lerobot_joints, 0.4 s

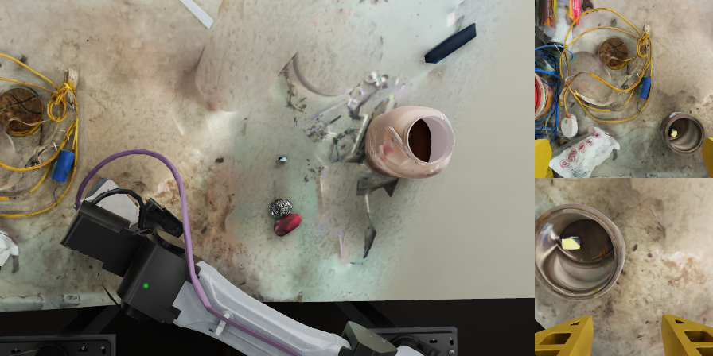R joints 62 131 122 -65 0 15, 237 142 111, 13 24 -96, 74 -67 -7, 39. L joints 12 78 98 -82 7 11, 282 347 308, 48 -2 -88, -3 -100 1, 93. Camera 299 6 860, 2 -8 -100, 0 -100 8
{"right_j1.pos": 61.9, "right_j2.pos": 131.2, "right_j3.pos": 122.2, "right_j4.pos": -65.3, "right_j5.pos": -0.1, "right_j6.pos": 15.0, "right_grip.pos": 42, "left_j1.pos": 12.0, "left_j2.pos": 77.7, "left_j3.pos": 97.8, "left_j4.pos": -82.2, "left_j5.pos": 7.1, "left_j6.pos": 11.4, "left_grip.pos": 100}

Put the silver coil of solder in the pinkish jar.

{"right_j1.pos": 52.6, "right_j2.pos": 115.8, "right_j3.pos": 96.2, "right_j4.pos": -63.7, "right_j5.pos": -0.5, "right_j6.pos": 20.8, "right_grip.pos": 54, "left_j1.pos": 12.0, "left_j2.pos": 77.7, "left_j3.pos": 97.8, "left_j4.pos": -82.2, "left_j5.pos": 7.1, "left_j6.pos": 11.4, "left_grip.pos": 100}
